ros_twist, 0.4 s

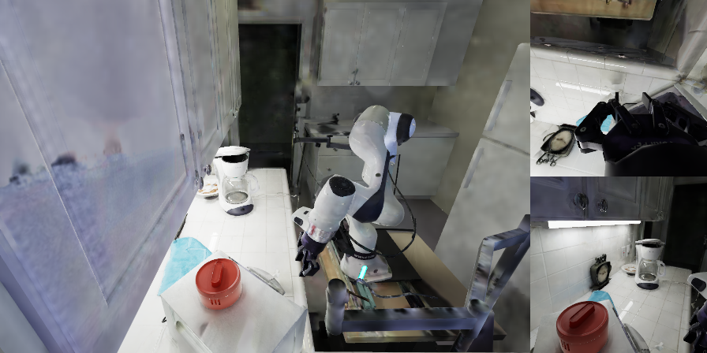R 314 236 366, 23 -14 -96, -7 98 -16, 56. Camera 454 827 999, -3 -89 -45, -100 4 0

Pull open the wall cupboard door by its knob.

twist: {linear: {x: 0.080, y: -0.004, z: 0.195}, angular: {x: -0.32, y: -0.37, z: 0.53}}
gripper: {position: 0.056}
